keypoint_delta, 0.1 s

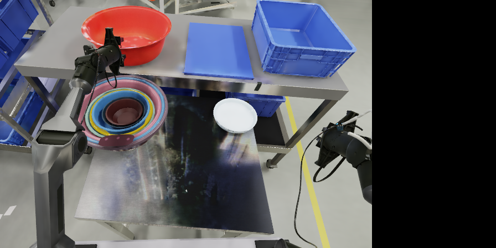R 439 471 321, 29 69 66, 37 -72 59, 18. L -236 447 696, 16 33 93, 0 94 -33, 51. Camera 701, 4 80 60, 100 -4 0

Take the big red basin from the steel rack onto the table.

R500500500498503497502497503 L499505506498505499497497502
